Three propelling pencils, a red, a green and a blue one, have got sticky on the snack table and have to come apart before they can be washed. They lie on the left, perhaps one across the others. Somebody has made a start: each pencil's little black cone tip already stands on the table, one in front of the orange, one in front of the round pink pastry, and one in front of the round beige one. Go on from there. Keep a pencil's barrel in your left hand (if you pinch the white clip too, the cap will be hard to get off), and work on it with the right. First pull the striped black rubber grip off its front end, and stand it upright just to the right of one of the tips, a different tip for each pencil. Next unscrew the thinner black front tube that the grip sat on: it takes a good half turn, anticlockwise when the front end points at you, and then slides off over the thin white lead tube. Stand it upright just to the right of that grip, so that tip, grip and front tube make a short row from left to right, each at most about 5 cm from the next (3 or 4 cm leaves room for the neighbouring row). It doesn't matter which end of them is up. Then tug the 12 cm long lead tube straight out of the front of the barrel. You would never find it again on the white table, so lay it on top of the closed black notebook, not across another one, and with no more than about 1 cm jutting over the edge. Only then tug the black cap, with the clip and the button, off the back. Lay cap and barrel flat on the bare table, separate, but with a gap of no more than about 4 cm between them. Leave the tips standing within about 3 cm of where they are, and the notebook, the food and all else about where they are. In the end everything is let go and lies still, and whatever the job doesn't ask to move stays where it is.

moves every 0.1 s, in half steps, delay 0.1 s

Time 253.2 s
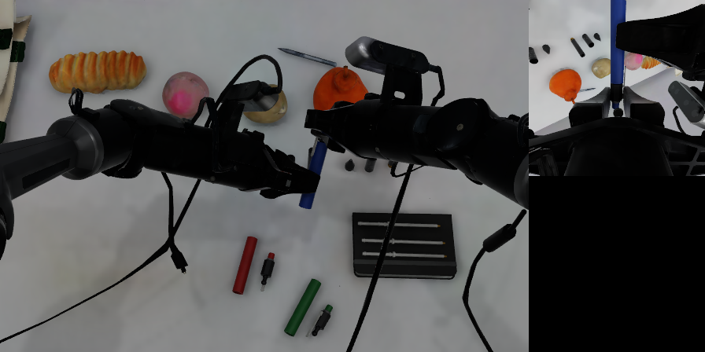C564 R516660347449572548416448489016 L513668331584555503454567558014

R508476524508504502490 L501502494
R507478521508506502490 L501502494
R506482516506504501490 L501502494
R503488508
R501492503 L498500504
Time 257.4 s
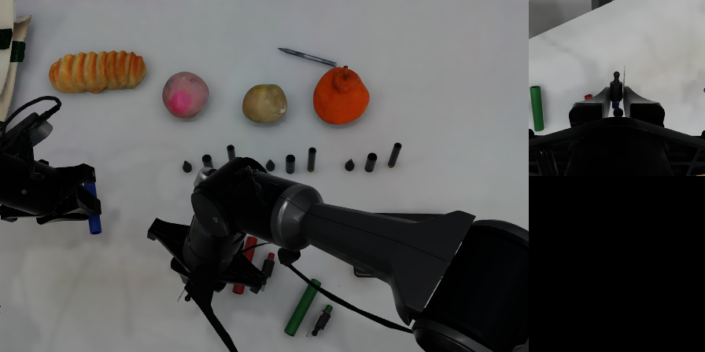C564 R477690306475596491411481542016 L439691332544589511413546481014

R498568439490516471490 L492498503
R501578452492512476490 L494498504
R504584464495508482490 L496496505
R505564480496502489490 L497496507
R503538488498500495490 L497496505
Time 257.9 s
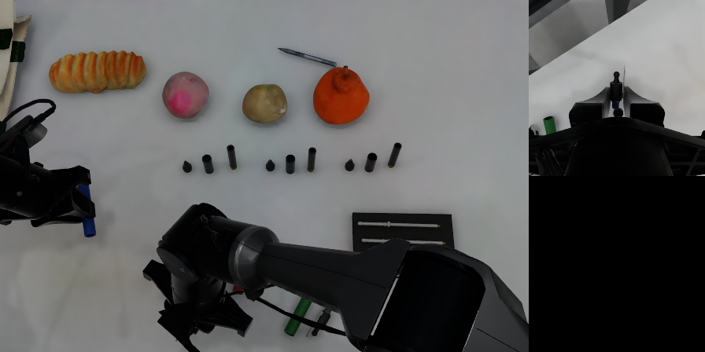C564 R477703297490599487413498550016 L437692331543590510413544480014

R499522493 L497496505
R498520495 L497498505
R499524493 L498498504
R502528492
R503524490
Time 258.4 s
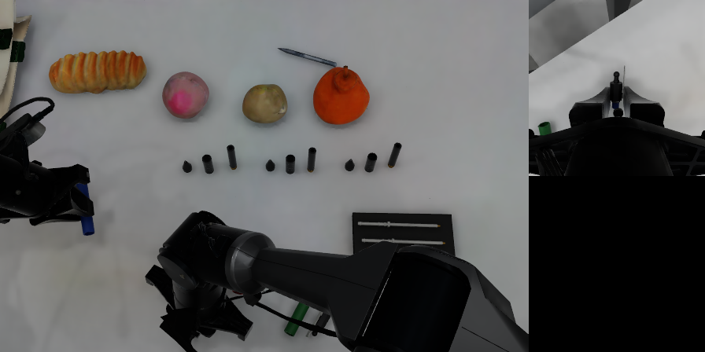C564 R476706297490599487413498550016 L437691332542590511412544480014

R503518490
R503516490497500496514
R503514488497500496511
R503514488497500496508
R503512490
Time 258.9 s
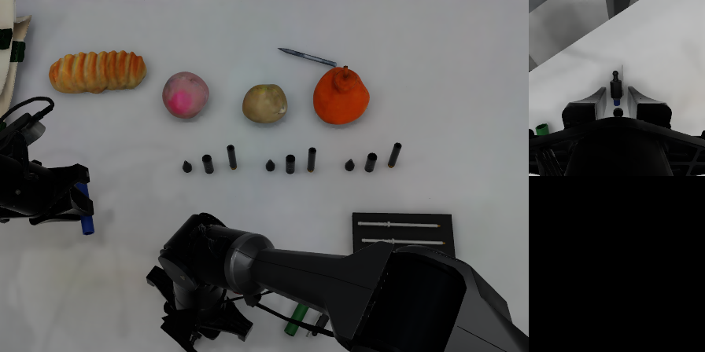C564 R476708297490599487413498550026 L437691332542590511412544480014

R502512492
R501508494
R501478498
R500450500
R510428516503496504533 L517504488498506504490
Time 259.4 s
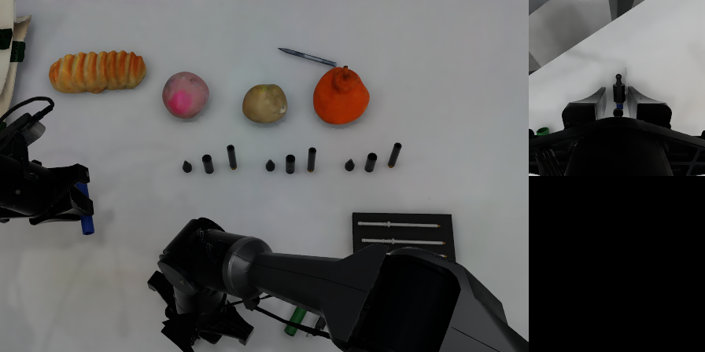C564 R477709296492599487413500550026 L437691332542590511412544480014

R519416534505494507533 L534508476495514506490
R522430537507494508520 L535510473494514508490
R539446548508492506500 L539514461491516509490
R551454551511490505500 L540514455490518511490
R558452559513488506500 L544516450489522513490
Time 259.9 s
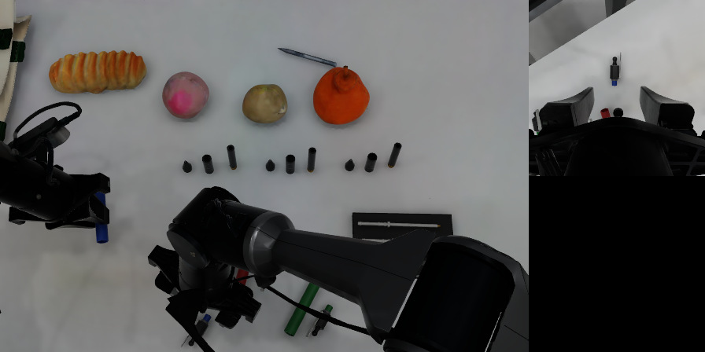C564 R480696301487599489412494548059 L443692328539592505409539487014

R544462548511490505500 L532512462491516509490
R543462550512488508500 L528512460492516512490
R552464549514488507500 L529512459494518513490
R562460556516486508500 L535514450492522516490
R547466545514490507500 L524512460492516512490
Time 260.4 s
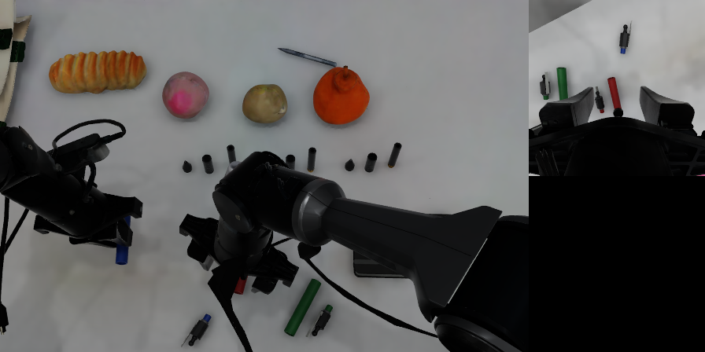C564 R489689310484599494410488541059 L451694321531595496405531499014

R550466544514488507500 L521510461494516513490
R557466543517488506500 L523510458496518513490
R569462549520486505500 L528510451497522514490
R551470541515490505500 L519510460497516512490
R555470538516488503500 L516510463498516513490
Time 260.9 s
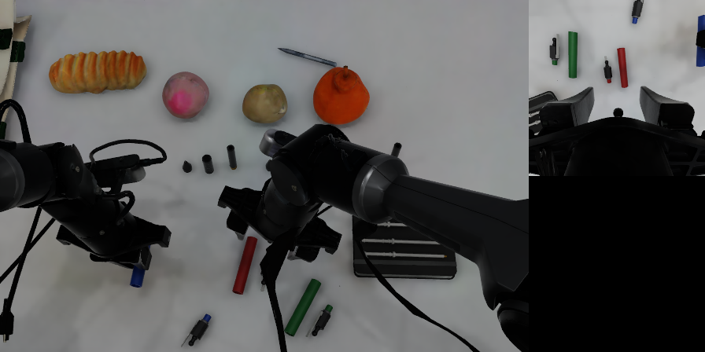C564 R500683319480598502408480534059 L457695314522597491403523512014

R563468535519488502500 L517510461500518513490
R577464538521486503500 L520510454499522515490
R558470532517490502500 L513508464499516511490
R561472530520488501500 L510508465501516512490
R567472526520488501500 L513508464503518512490
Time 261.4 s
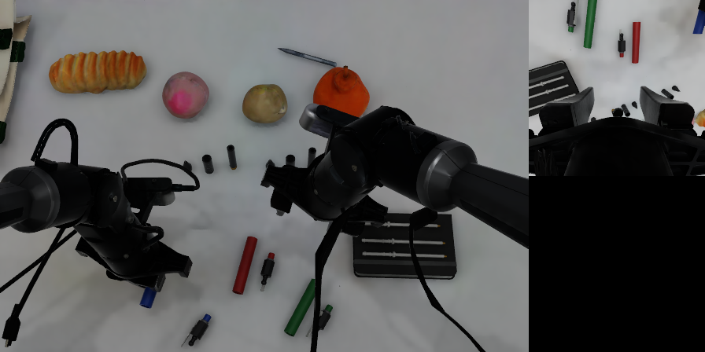C564 R512677325477597510406475526059 L461696308512599489404515525014

R583470527522486500500 L516510459504522515490
R562476523518490500500 L509508467502518510490
R564476520521488499500 L509514469504518511490
R572474517521488497500 L509518467506520512490
R586472515525486494500 L512522461507522512490
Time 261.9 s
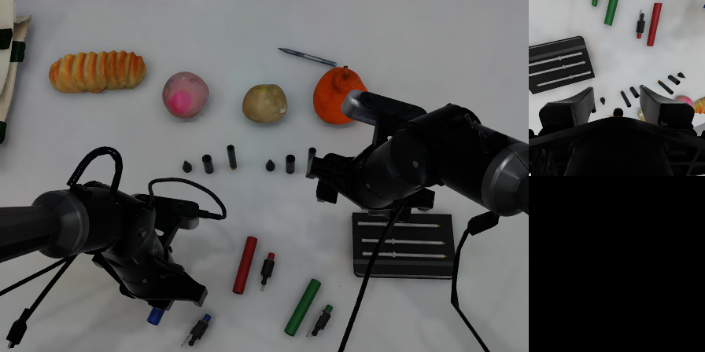C564 R525673328476595519405473516059 L465697302503600492408506539014

R565478514520490496500 L506520470505516509490
R565480509521488494500 L500532478501510507490
R573480504522488491500 L494544484499506506490
R588478503525488490500 L494554484497506505490
R567482504520490492500 L493544483497504505490
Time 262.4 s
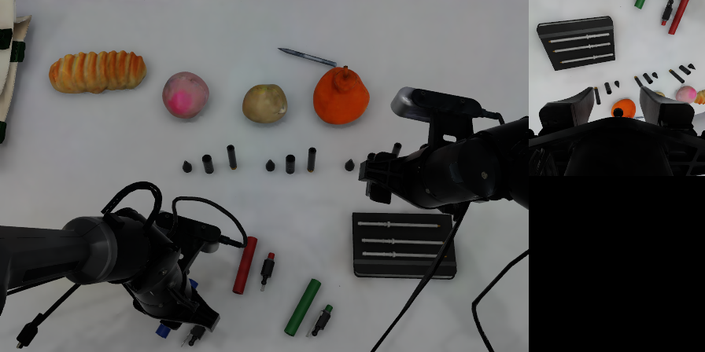C564 R540669329478593529403475507059 L468701299499600497412501548014

R566484501520488490500 L492528485
R573484496524488487500 L490516488
R588484489528488484500 L488512488
R565486494521490488500 L488512488496500505490
R565488489520490485500 L490514488
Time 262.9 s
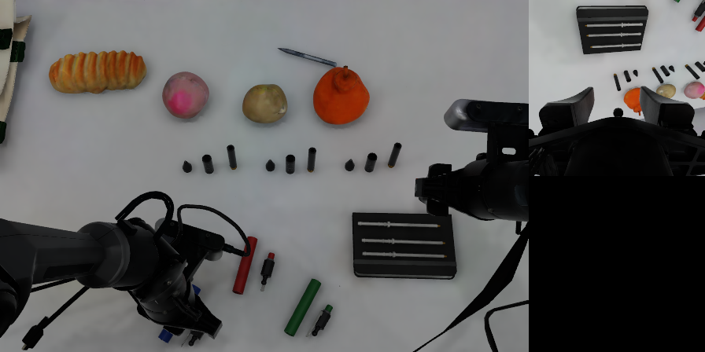C564 R554667327482590540402481497059 L468705298498600497413500549014

R570490483522488482500 L495512493
R583492476524488478500 L497512496
R582494473522488477500 L498512499
R575494474522488477500 L498514499
R548494483517492484500 L498510499
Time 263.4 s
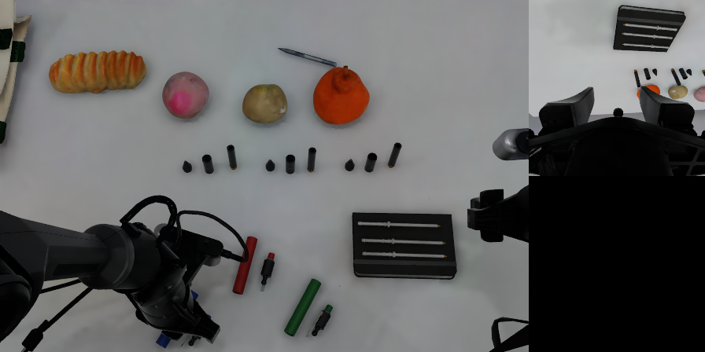C564 R569666322489586550401494489059 L467707297497600496413499549014

R525494494512494490500 L498506499
R510494503506498496500 L498502499500500500514
R505494503 L498502499500500500514
R505494503 L498502499500500500511
R505494503
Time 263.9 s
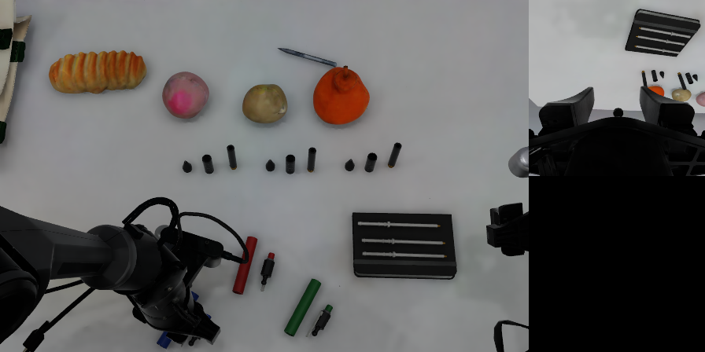C564 R573666320491584553401499485059 L467708297497600496413499549026

R504496502
hold
hold
L500474500
L499450502
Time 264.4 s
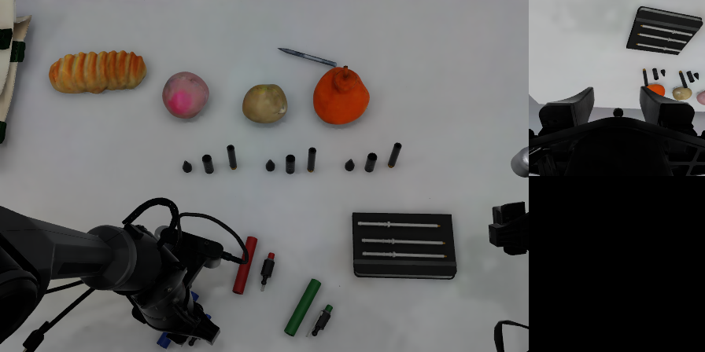C564 R573665321492584554401500485059 L467708297497600496413499550027

L493428519504494497533
L486420533507488495533
L489432537508488493519
L480440546513484491500
L471444555516482490500
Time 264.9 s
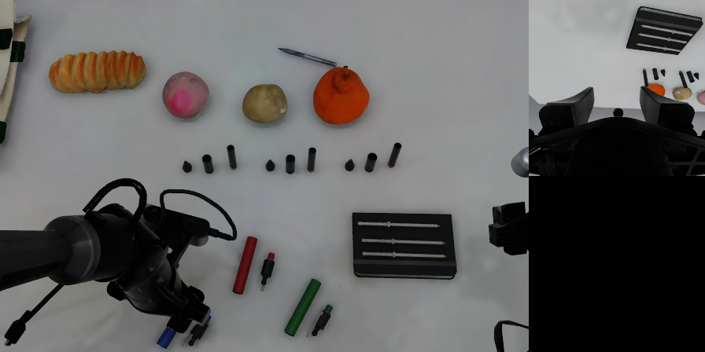C564 R573665321492584554401500485059 L465697301500600500411500545059

L465442563519478489500
L456444563520478492500
L452444563521478493500
L450444562521478493500
L445442558523478493500
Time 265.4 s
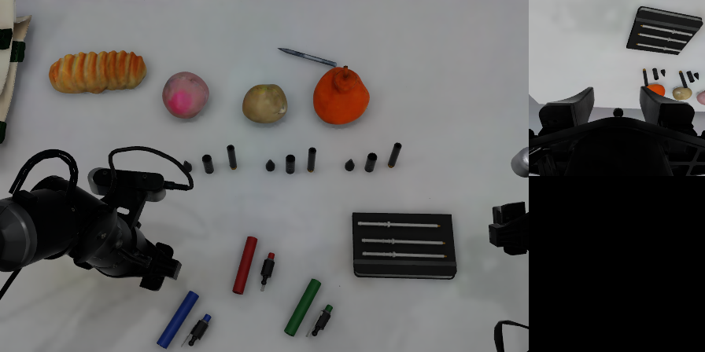C564 R573665321492584554401500485059 L456688312505599512404501529059

L443440554522478495500
L439440553524480496500
L459456538517486497500
L457454533517486497500
L455452534519486498500
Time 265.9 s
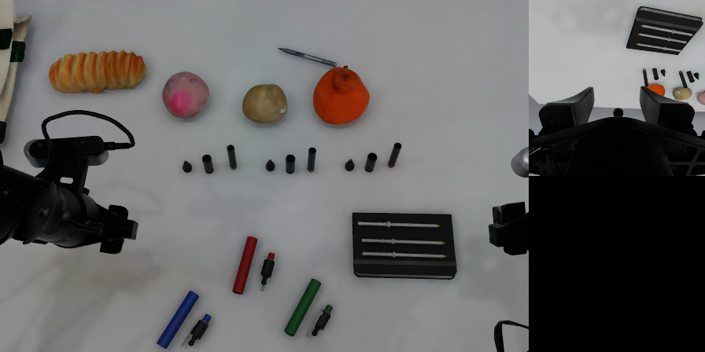C564 R573665321492584554401500485059 L445679321504597524401501515059

L450448534521486499500
L456454532518488500500
L470462525516492499500
L476466522513494500500
L479466521513494500500
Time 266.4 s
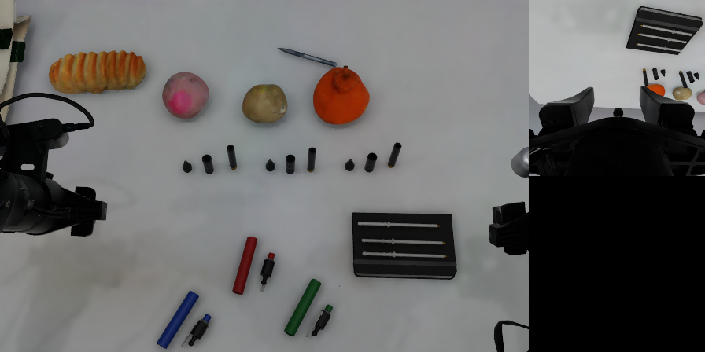C564 R573665321492584554401500485059 L437674324502595532400500505059

L480468519513494500500
L481470520513494500500
L484470519513496500500
L485472517512496499500
L485472517512496499500
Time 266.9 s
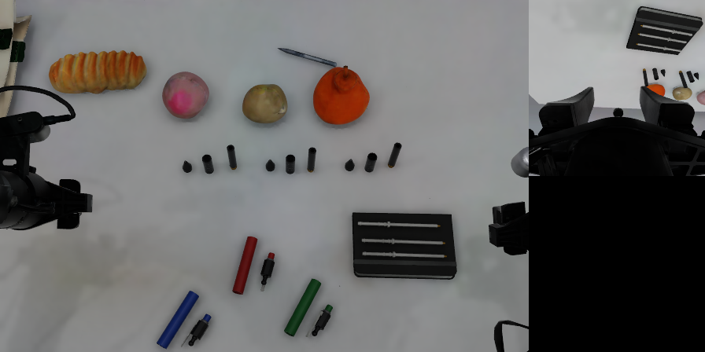C564 R573665321492584554401500485059 L433671326500593536400500501059

L486474515511496501500
L493476514509498500500
L496478513509500500500
L498480513507500499500
L498480513507500499500
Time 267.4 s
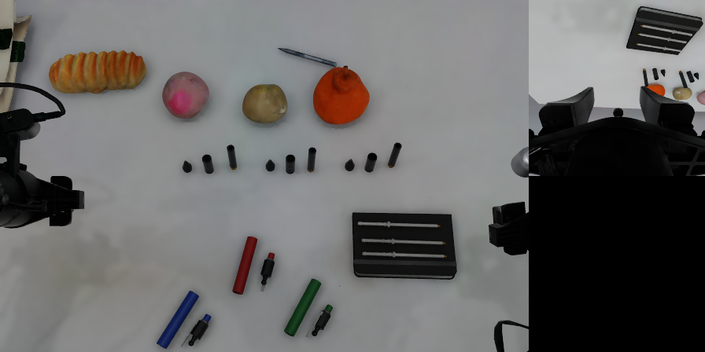C564 R573665321492584554401500485059 L431670326499593538400499500059

L500482513507500499500
L500482513507500499500
L501484512507500499500
L501490507
L500494504
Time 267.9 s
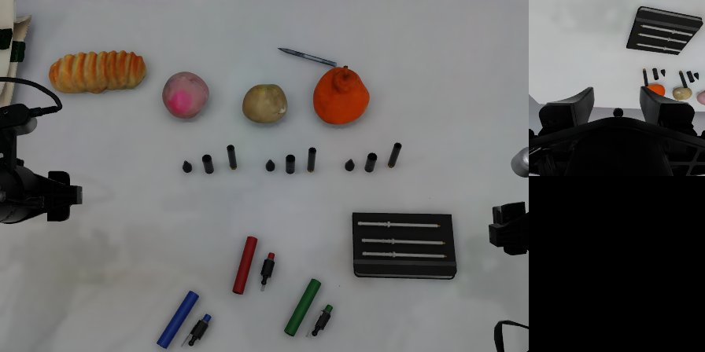C564 R573665321492584554401500485059 L431668327500592540400500500059

hold
hold
hold
hold
hold
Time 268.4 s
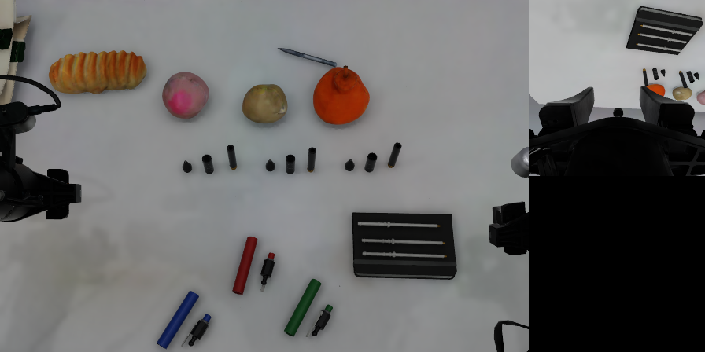C564 R573665321492584554401500485059 L431668328500591541400499500059

hold
hold
hold
hold
hold
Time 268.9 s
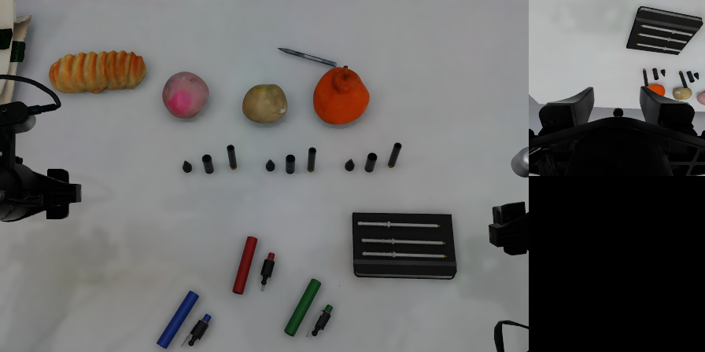C564 R573665321492584554401500485059 L431668328500591541400499500059

hold
hold
hold
hold
hold
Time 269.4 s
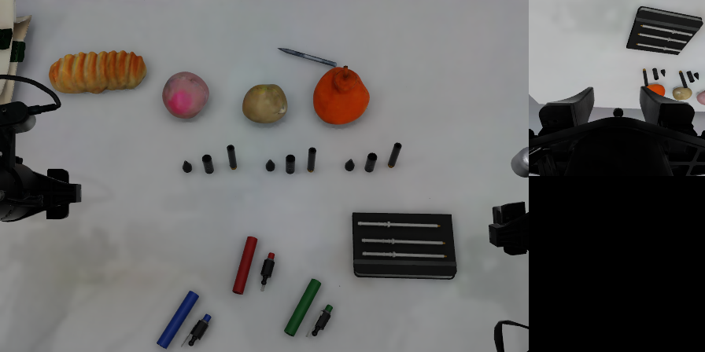C564 R573665321492584554401500485059 L431668328500591541400499500059

done
